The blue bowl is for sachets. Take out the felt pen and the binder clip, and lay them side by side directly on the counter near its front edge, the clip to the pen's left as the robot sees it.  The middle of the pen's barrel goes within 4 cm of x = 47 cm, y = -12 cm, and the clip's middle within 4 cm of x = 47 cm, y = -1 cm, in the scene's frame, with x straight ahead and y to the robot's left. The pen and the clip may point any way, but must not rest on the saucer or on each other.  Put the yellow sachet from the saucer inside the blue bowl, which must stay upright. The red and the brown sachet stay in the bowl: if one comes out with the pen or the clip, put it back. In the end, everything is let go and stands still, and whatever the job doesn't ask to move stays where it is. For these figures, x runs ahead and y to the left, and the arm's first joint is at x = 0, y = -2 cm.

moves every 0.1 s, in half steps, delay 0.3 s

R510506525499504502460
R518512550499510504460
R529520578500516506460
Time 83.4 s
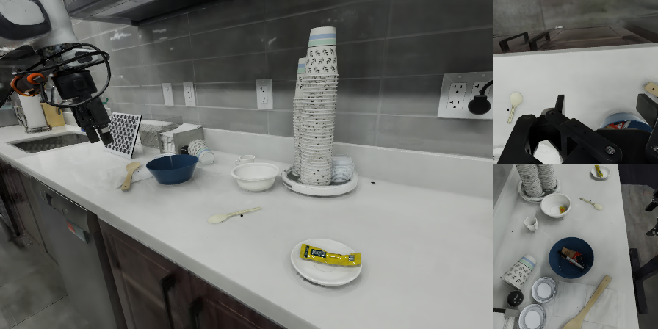C519 R413539410517598505426510567088e355436304

R538524599500518508460
R544530610498520508466
R537524588498514506475
R539526591498514506486
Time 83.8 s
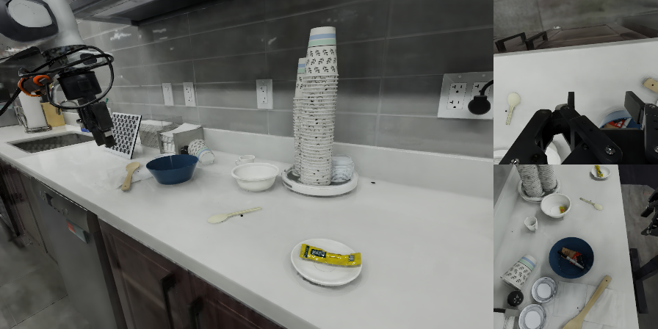C519 R414540416515599504429508570055e359435310

R540524593498516506500
R542524600499518504500
R537518582499516504500
R536524584497516503500
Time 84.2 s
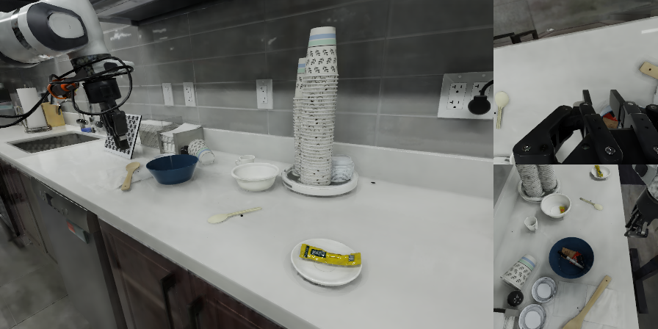C519 R418544427511599503434505575031e368435322

R538526586497516505500
R541528595497518505500
R534522577497514505500
R536528577497516505500
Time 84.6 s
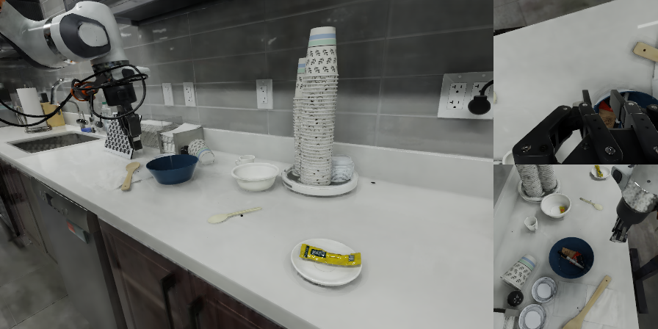C519 R422547438509600503439503579031e376437333

R537530580495518505500
R539534589495520505500
R533526573495514503500
R530532574497514505500
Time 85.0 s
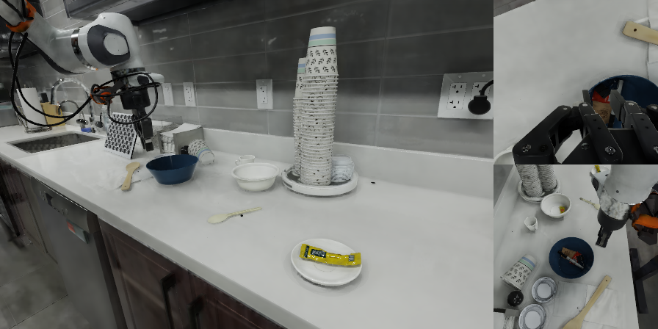C519 R426551448505600502445501583031e384441342

R526534569495514505500
R524534566495514503500
R523532562495514503500
R520526551496512501500
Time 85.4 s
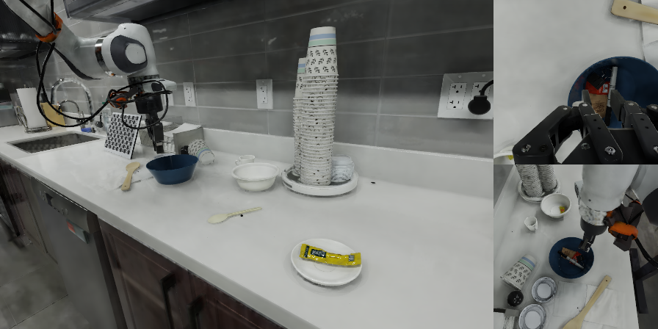C519 R429556456503600502450500587031e390445350

R519524540496510499500
R517520529496508499500
R515518522497506497500
R516516519497504497500
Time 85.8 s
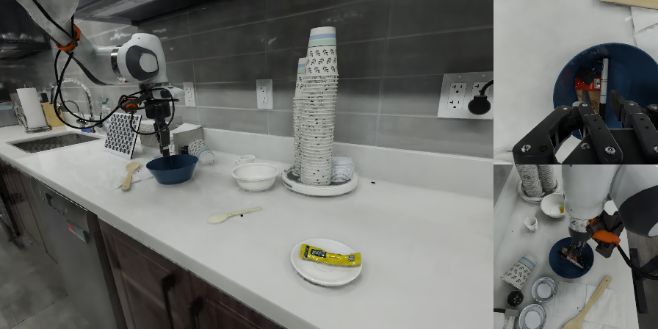C519 R431561463499600501455499589031e395451357

R514514518497504497500
R514514518497506497500
R514514518497506495500
R512510516497504495500
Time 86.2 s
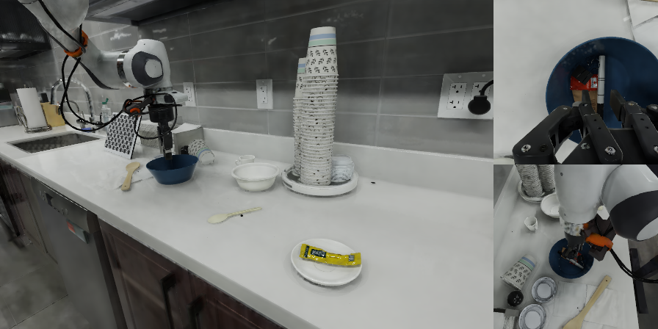C519 R432564466498600501456498590031e397454360

R513506512497504495500
R513502512497502495500
R514498510497502495500
R512498509497502495500
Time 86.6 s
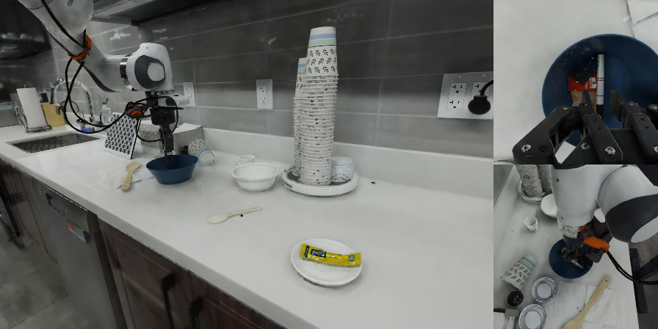C519 R432566467498600501457498590031e398455361

R511498507497502495500
R507498506
R505500503
hold
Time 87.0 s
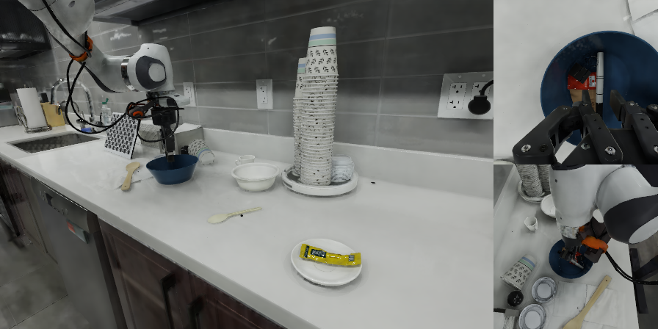C519 R433566468499600501458499591031e398456362

hold
hold
hold
hold
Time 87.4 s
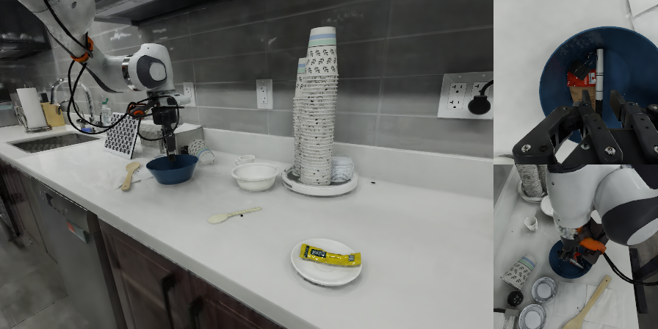C519 R434566468500600499458500591031e398456363

hold
R498504501
R499510504
R498512506500502500500
R499516510
R499518512
R501518513
R501518513
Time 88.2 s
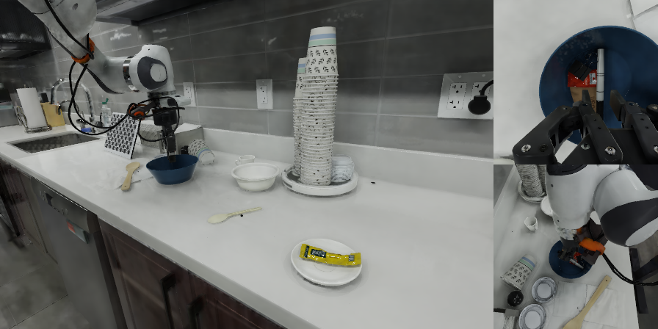C519 R434568468500600499459501591031e398457363

R503518513502502499500
R502516515
R502518515
R502520515504502499500
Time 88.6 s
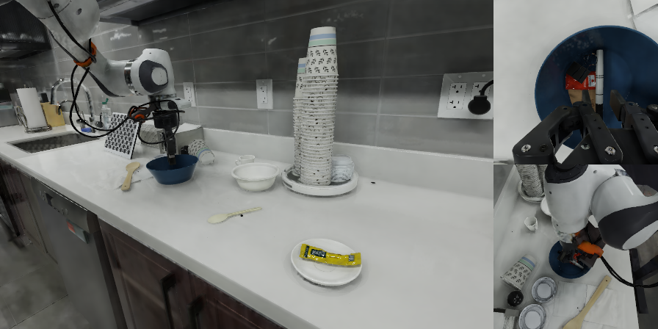C519 R433570469499600498459502591031e399459365

R502520515
R505520514
R505520514
R503520511
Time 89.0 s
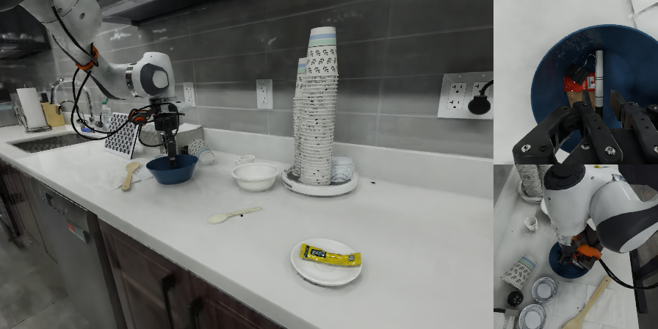C519 R433572469499600497460502592031e399460366

R503520511
R503520511
R503520511
R503520511
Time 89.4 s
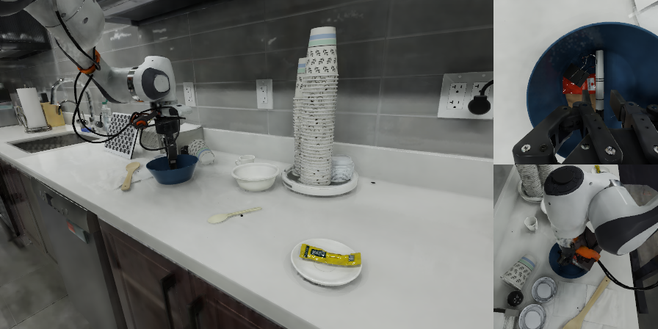C519 R433575470499600497460502592031e400461367

R501520511
R502520509
R502518509
R504518509
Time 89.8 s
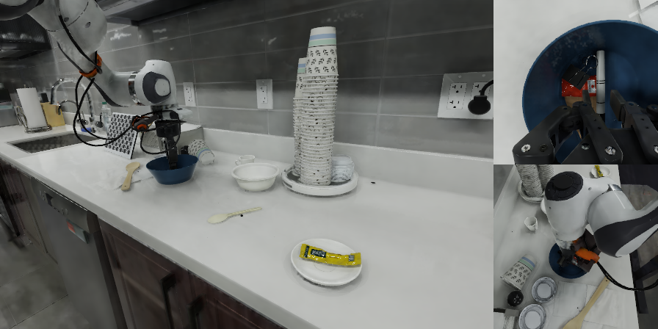C519 R433578470499600497460502592031e400462368

R502516509
R502512509
R502508509
R502506509
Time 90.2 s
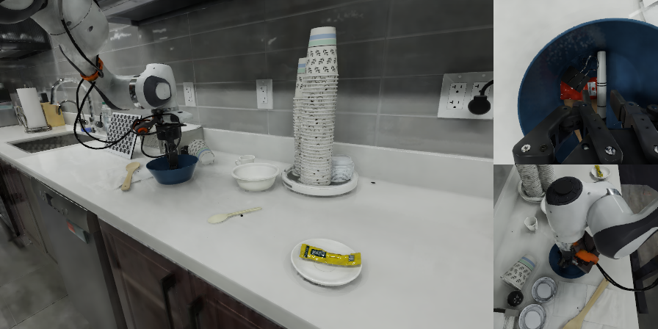C519 R433580470499600497460502592031e401463368

R502504509504502499469
R503502505502502499469
R501502502502502499473
R500500500502500501483
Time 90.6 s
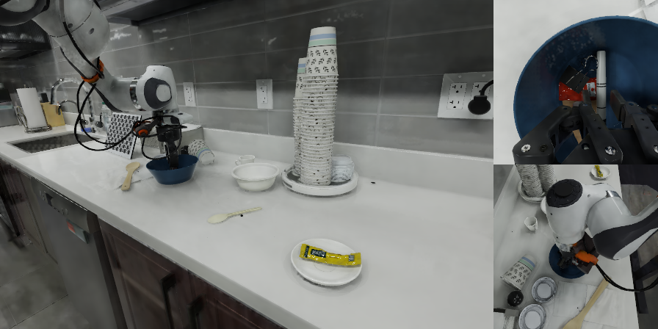C519 R434581471499600498460501592030e401464369

R499500498500500500490
R499500498500500500490
R499500496500500500490
R499500498
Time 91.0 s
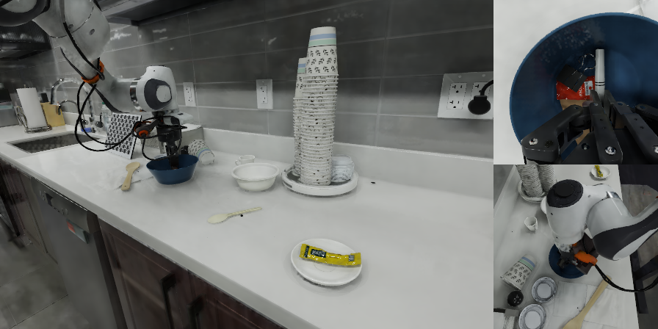C519 R434581472500600499461500592011e401464369

R499500496
R499500496
R499500496
R499500496
R499500496
R499500496
R499500496
R499500496
R499500496
R499500496
R499500496
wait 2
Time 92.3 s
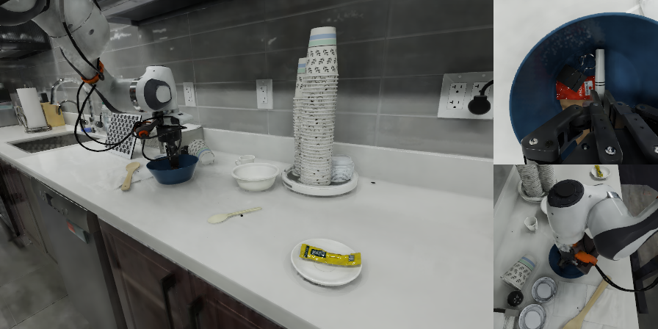C519 R434581471500600500461500592011e401463369

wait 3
R501470498
R501442496
R507398479497488503490
R512362462495476505490
R522354431494464509490
R526360408495456511490
R525398397495458513490
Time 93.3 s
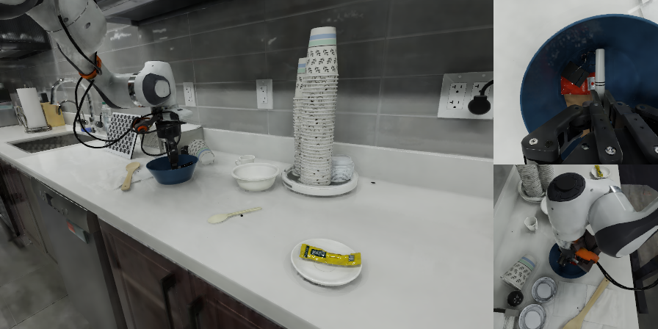C519 R435573469501600498458503591011e399459365

R521434394496462514490
R515458401496466514490
R504474429497472512490
R503482433499474510490
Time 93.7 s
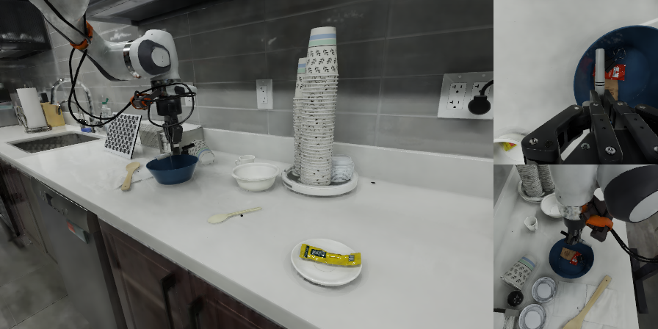C519 R442558457500600495444505583011e398452357

R505486431499472510490
R510488422499470510490
R510488437501474511490
R512492437502474509490
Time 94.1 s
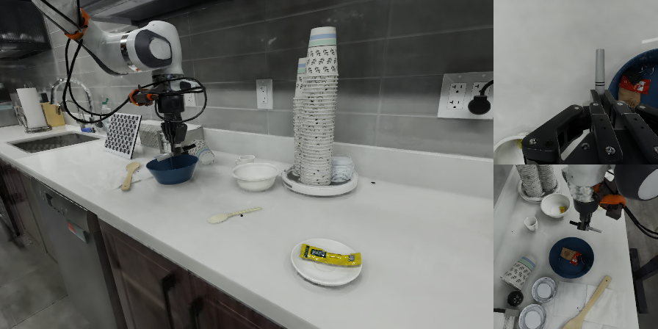C519 R446556444498600491434506575011e396447350

R515498436502472509490
R518504430502470509490
R516502446504474507490
R518508447504474507490
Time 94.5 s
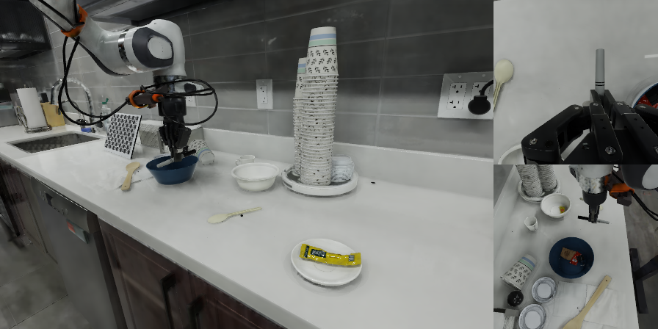C519 R449557431496599487425506566011e395444344

R520514445504472507490
R524520438504470507490
R521514452505476505490
R523520452505474505490
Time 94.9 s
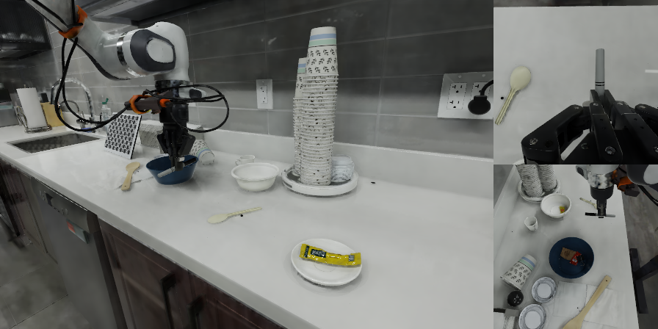C519 R452560421495599484419505558011e394443341

R525524451503472505490
R529532445503470505490
R528524458501474502490
R529532460502474501490
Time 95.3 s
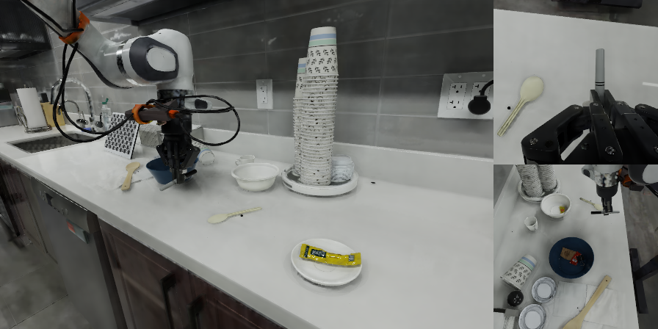C519 R455565410493598483413503549011e394442339

R529536468502476501490
R528540472502476501490
R526540478502478501490
R526534488504482501490
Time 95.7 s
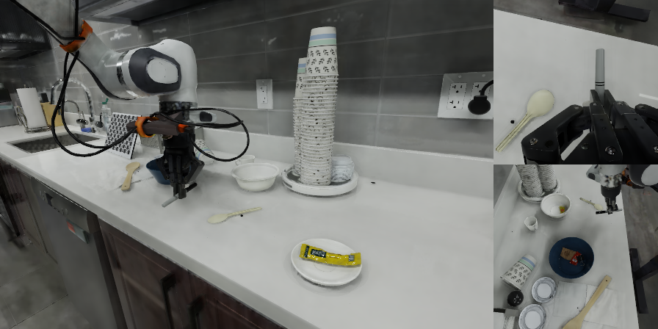C519 R457571401493598481408501540011e395442338

R525530498504486501490
R523526506504490501490
R524524510504490499490
R523522514504492499490
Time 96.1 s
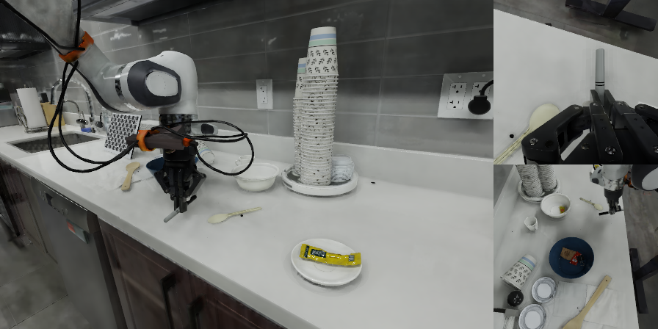C519 R458577395493598480406501534011e397442337

R523522514504492499490
R524520512504492499490
R524520512504492499490
R522516512504494499490
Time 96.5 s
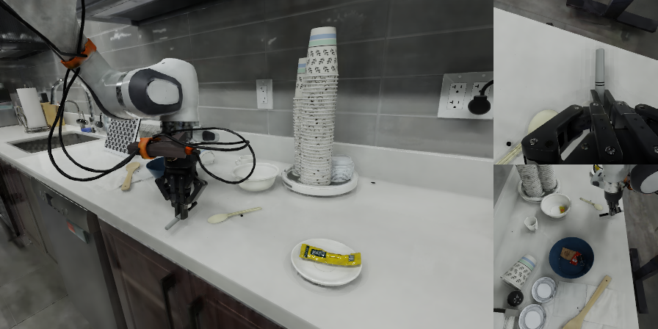C519 R459581394493598480406501533011e399443338

R521510514504494499490
R521506516504494499490
R522502518502494499490
R522500518502494499490
